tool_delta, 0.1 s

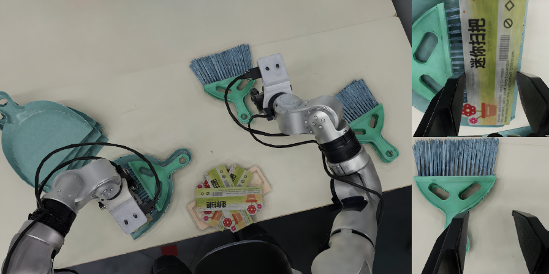R 122 856 346, -19 77 61, 95 0 30, 41. L -168 898 123, 6 100 -7, -83 1 -56, 47. Camera 937, 0 96 27, 100 0 0

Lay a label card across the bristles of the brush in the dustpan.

R500500500500500500501 L497502515500500499494
